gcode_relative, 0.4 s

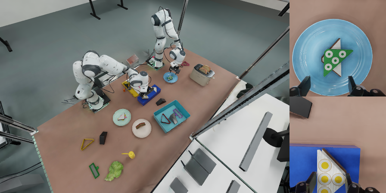R 331 -72 112, 1 0 -100, 1 -100 0, 50. L 321 465 99, -14 3 -99, -89 -44 11, 65. Camera 871 -572 1204, -40 38 -83, 68 73 0

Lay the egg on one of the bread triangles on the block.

T1 G91 G1 X-0.2 Y0.1 Z-0.1 A0.0 B0.0 C0.0 S50.6
